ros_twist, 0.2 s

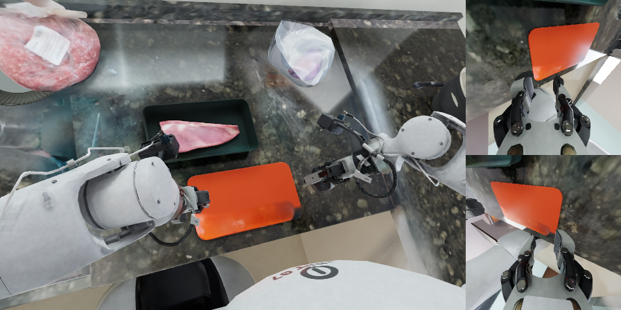R 270 -256 77, -1 53 -85, 4 -85 -53, 38. L 266 23 77, 1 -53 -85, 0 -85 53, 37. Camera 176 172 710, 26 -36 -90, -23 -92 30

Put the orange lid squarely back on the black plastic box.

right_twist: {linear: {x: -0.009, y: -0.011, z: -0.024}, angular: {x: 0.03, y: 0.00, z: -0.07}}
right_gripper: {position: 0.037}
left_twist: {linear: {x: -0.004, y: -0.007, z: -0.020}, angular: {x: 0.00, y: 0.00, z: 0.00}}
left_gripper: {position: 0.036}
